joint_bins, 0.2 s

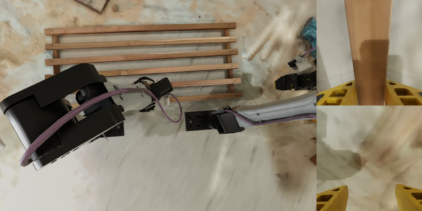R joints -70 122 80 -47 0 -70, 131 -595 94, 0 -1 -100, 0 -100 1, 52. L joints -63 107 36 -19 1 27, 103 28 32, -1 0 -100, -100 0 1, 26. Camera 57 -1 674, 3 -3 -100, -7 -100 3

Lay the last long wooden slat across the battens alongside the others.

128 129 128 128 128 128 143 128 130 128 129 128 128 0
